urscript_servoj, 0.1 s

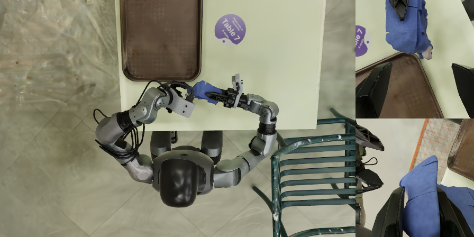R joints -33 -46 -3 7 99 75 35, 256 -78 198, 22 98 -2, 30 -9 -95, 23. L joints -121 58 -78 -7 -52 38 -71, 250 8 253, -10 -49 -86, -91 40 -12, 65. Camera 439 -4 1361, -23 3 -97, 2 -100 -3
servoj([-0.5800, -0.8073, -0.0581, 0.1212, 1.7340, 1.3101, 0.6116]) # right
rq_move(185) # right
servoj([-2.1167, 1.0202, -1.3669, -0.1192, -0.9041, 0.6579, -1.2416]) # left
rq_move(52) # left

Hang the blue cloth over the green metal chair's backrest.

servoj([-0.5846, -0.8133, -0.0606, 0.1287, 1.7397, 1.3156, 0.6152]) # right
rq_move(255) # right
servoj([-2.1211, 1.0214, -1.3704, -0.1089, -0.8965, 0.6525, -1.2572]) # left
rq_move(49) # left
